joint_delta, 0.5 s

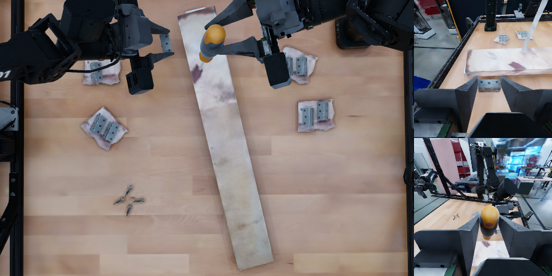R joints -31 96 71 1 -44 -17, 158 2 259, -22 92 -31, 97 23 -1, 31. L joints 38 96 39 20 21 19, 206 98 78, 18 -79 -58, -98 -18 -6, 40. Camera 2 14 750, 2 0 -100, -1 -100 0

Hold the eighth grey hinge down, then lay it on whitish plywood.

R628417480397633519487 L571402514071470691486
